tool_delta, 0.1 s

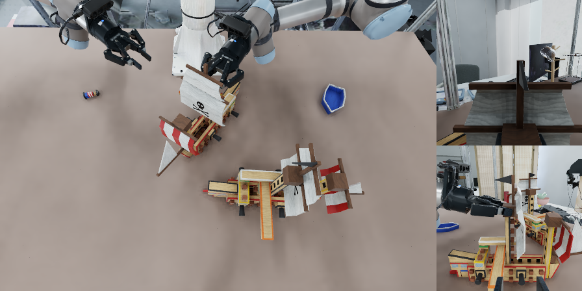R -220 480 515, 79 34 -50, -53 0 -85, 43. L -7 459 400, -54 23 -81, -83 0 55, 41. Camera 704, 4 91 42, 100 -5 0

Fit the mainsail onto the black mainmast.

R500500500500500500495 L499500500500499501518
